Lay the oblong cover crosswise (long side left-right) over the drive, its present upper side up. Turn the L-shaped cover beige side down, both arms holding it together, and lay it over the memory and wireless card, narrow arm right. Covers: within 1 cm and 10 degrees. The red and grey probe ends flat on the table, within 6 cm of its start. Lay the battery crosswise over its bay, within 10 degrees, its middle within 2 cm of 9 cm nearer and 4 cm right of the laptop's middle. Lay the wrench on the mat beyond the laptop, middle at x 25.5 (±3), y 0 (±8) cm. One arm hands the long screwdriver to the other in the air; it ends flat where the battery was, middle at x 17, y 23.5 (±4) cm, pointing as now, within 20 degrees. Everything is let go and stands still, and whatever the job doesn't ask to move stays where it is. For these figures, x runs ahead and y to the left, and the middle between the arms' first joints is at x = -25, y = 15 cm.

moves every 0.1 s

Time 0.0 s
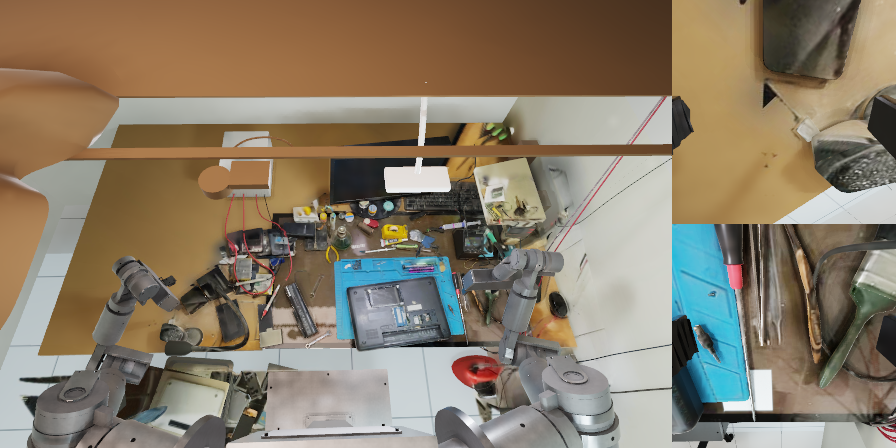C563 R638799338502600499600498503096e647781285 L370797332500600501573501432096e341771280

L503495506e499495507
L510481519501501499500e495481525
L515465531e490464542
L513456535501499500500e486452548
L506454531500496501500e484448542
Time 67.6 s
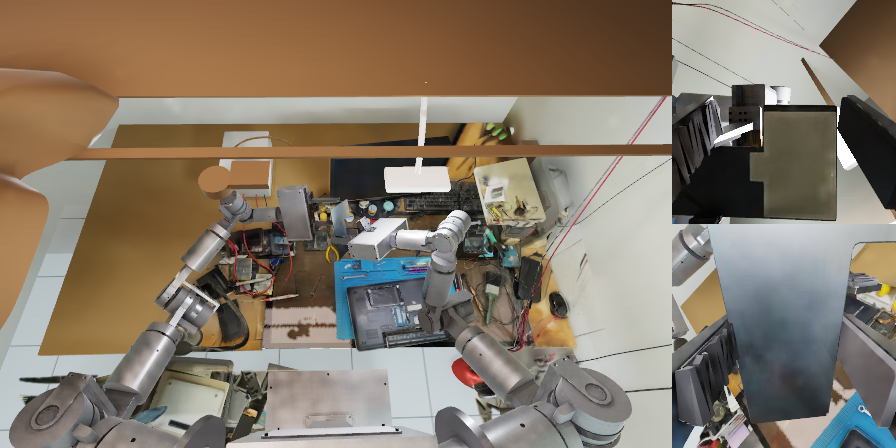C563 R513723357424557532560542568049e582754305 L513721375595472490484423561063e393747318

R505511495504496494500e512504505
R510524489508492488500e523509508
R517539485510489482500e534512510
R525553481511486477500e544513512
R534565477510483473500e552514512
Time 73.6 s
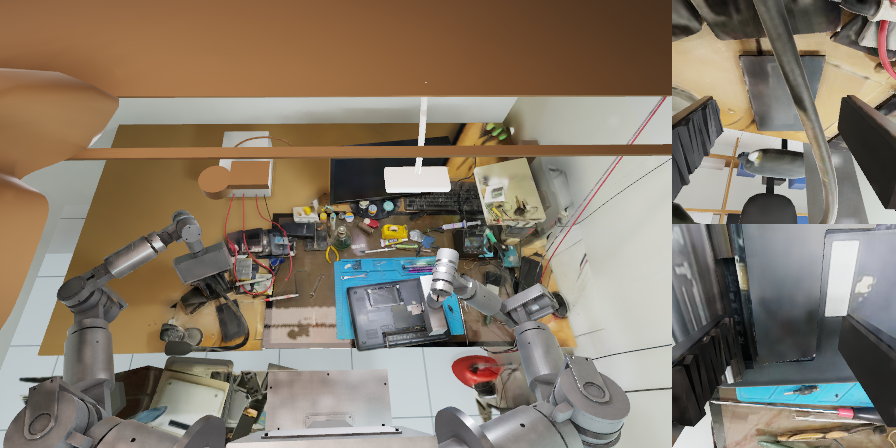C563 R588799318510599501489500599055e647765311 L409799338519586453592501538063e340729315

hold
L501505497500500500526
L502511495500500500526
L502512494500500500505
L502512494
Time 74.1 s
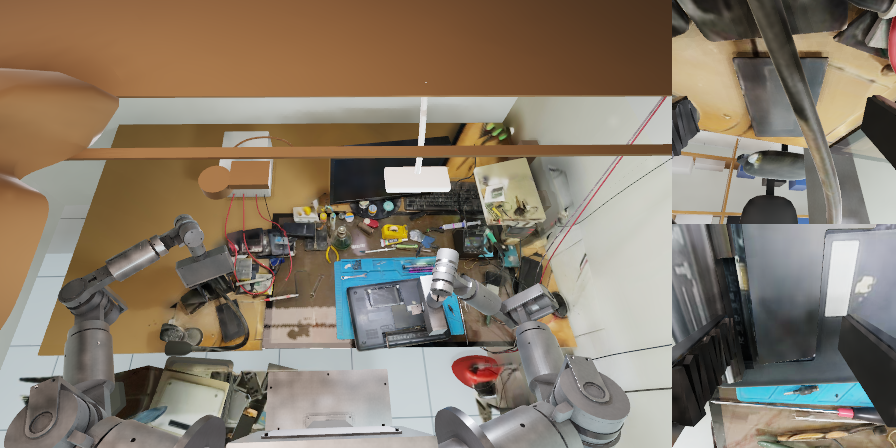C563 R588799318510599501489500599055e647765311 L410803336519587454593500538089e340731315

L501512494
L501511495
L501510495
L501509495
L501508496
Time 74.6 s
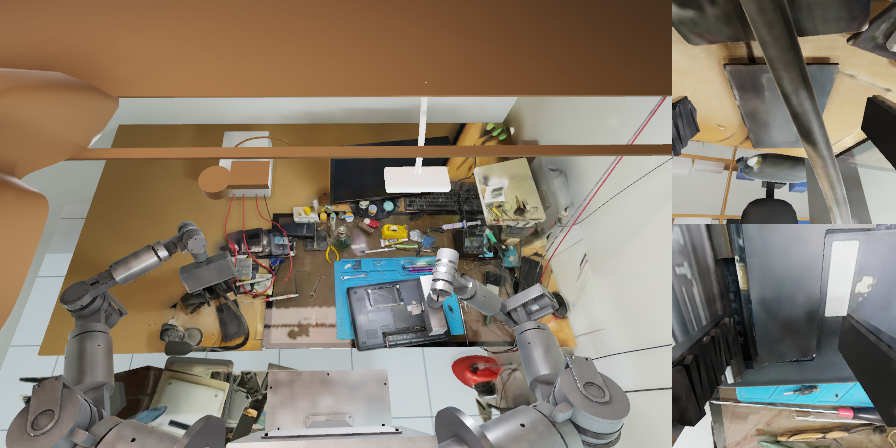C563 R588799318510599501489500599055e647765311 L411809333519587454593500538089e340734313

L501507497
L501507497
L501506497
L501505498
L501505498
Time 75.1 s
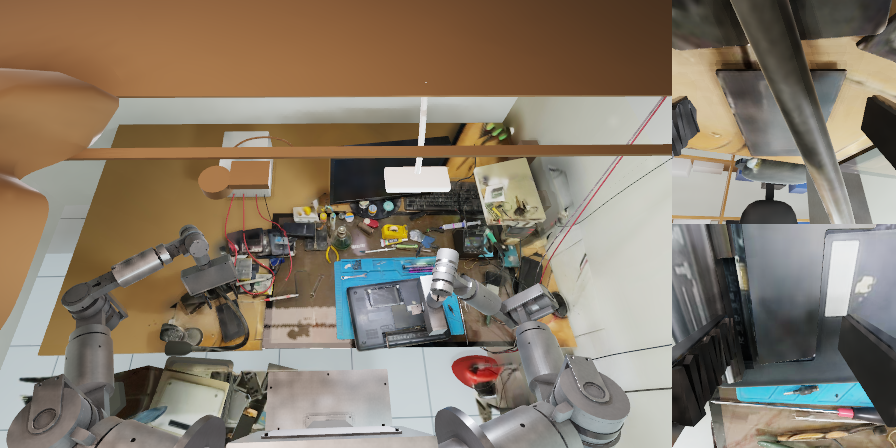C563 R588799318510599501489500599055e647765311 L411812332519587454592500538089e340735313

L501504498
L501504498
L500504498
L500503498
L501503499
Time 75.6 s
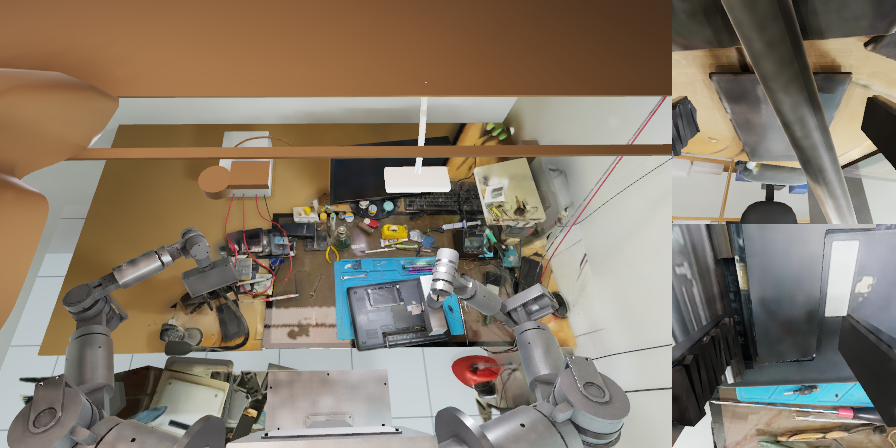C563 R588799318510599501489500599055e647765311 L412814331519587454592500538089e340736312

L500503499
L500502499
L501502499
L500502499
L500502499
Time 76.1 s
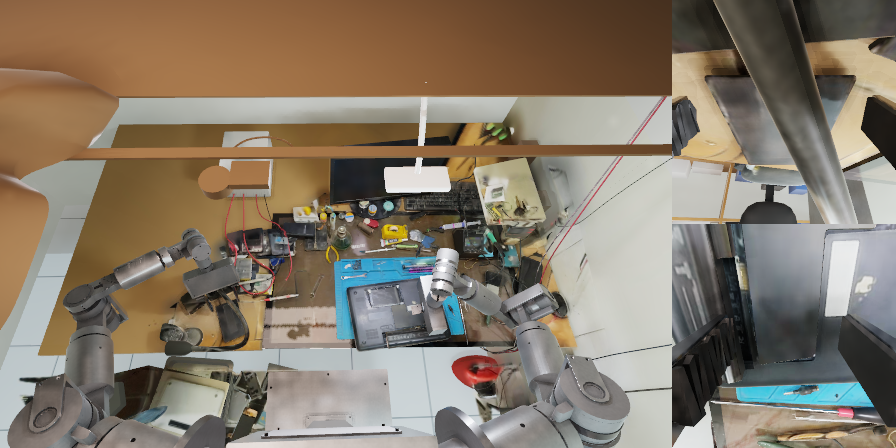C563 R588799318510599501489500599055e647765311 L412815330519587454592500538089e340736312

L500502499
L500502499
L501502499
L501502499
L500502499
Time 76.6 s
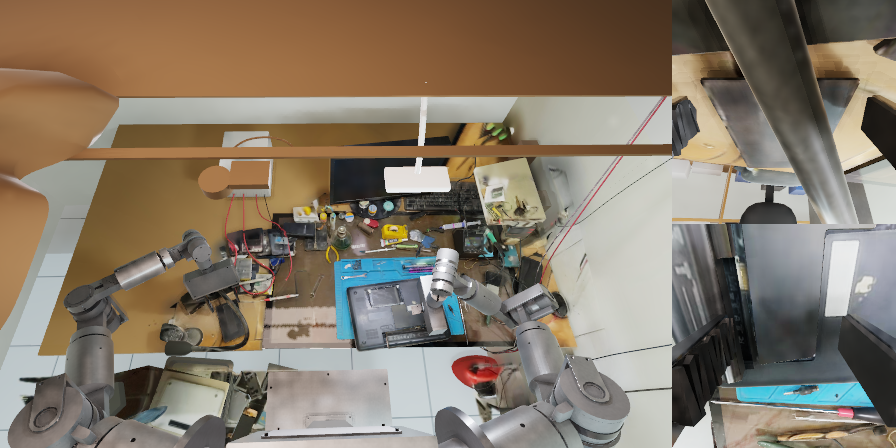C563 R588799318510599501489500599055e647765311 L412816330519587454592500538089e340737312

L500502499
L500502499
hold
hold
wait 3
L500502500
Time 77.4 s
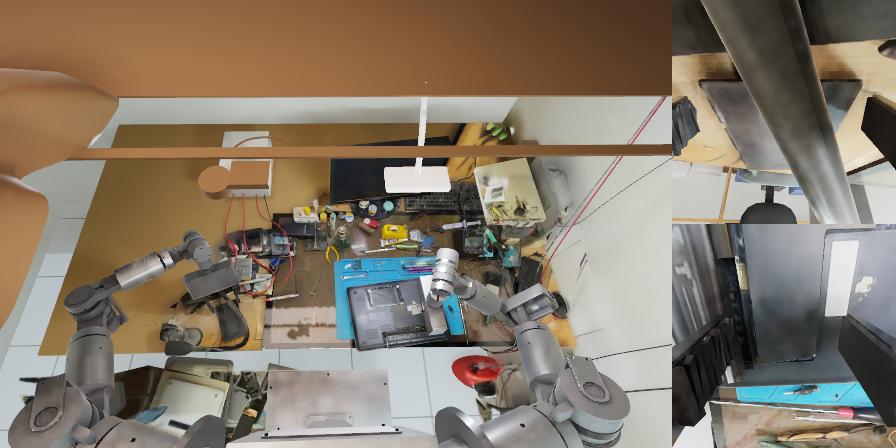C563 R588799318510599501489500599055e647765311 L412817330519587454592500538089e340737312

L500503500
L500502500
L500502500
hold
L500501500
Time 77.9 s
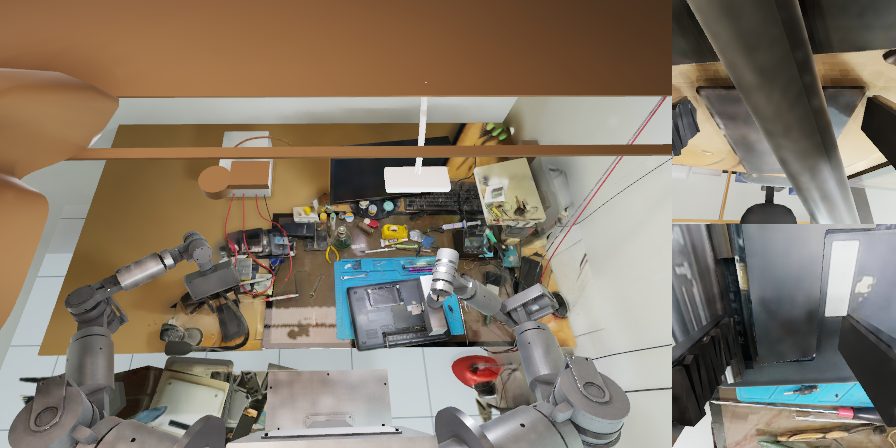C563 R588799318510599501489500599055e647765311 L412818330519587454593500538089e340738312

L500501500
L500501500500500500495
L500501500500500500495
L500500499500500500493
L500500499500500500495
L500501500500500500493
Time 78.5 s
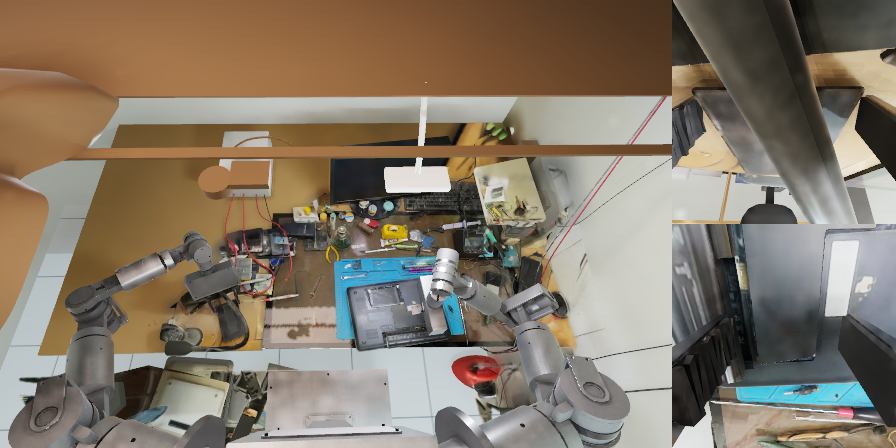C563 R588799318510599501489500599055e647765311 L412818330519587454593500538082e340738311

L500500500500500500493
L499500500500500500493
L500499500500499500495
L500499500500500500495
L500498500500500500507
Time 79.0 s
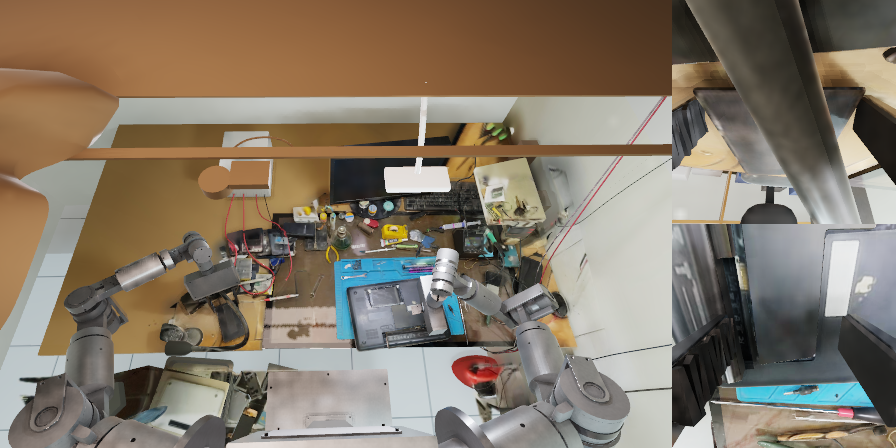C563 R588799318510599501489500599055e647765311 L412818329519587454593500538080e340738311

L500496500
L500497500
hold
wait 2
L503500499500493500500
L507500497500485500500
